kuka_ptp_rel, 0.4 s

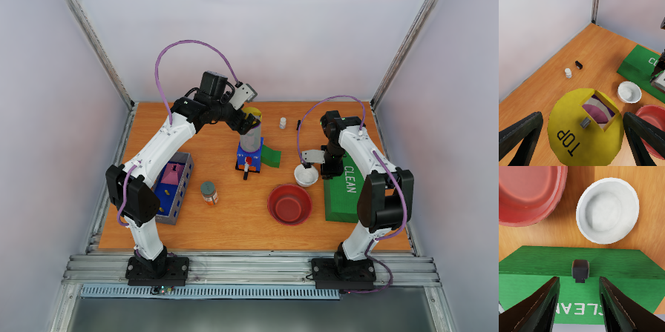R joints 8 98 81 -73 2 -78, 305 -266 134, -2 -2 -100, 100 -6 -1, 39. L joints -30 106 108 -43 19 16, 421 5 305, 46 -64 -61, -81 -59 0, 85. Camera -160 -12 966, 51 2 -86, 1 -100 -1

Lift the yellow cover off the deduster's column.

R: PTP_REL {A1 0.02, A2 0.38, A3 -3.43, A4 3.10, A5 0.28, A6 -0.04}
R: GRIP(34.0)
L: PTP_REL {A1 -0.01, A2 0.00, A3 0.00, A4 0.00, A5 0.08, A6 0.00}
L: GRIP(76.7)
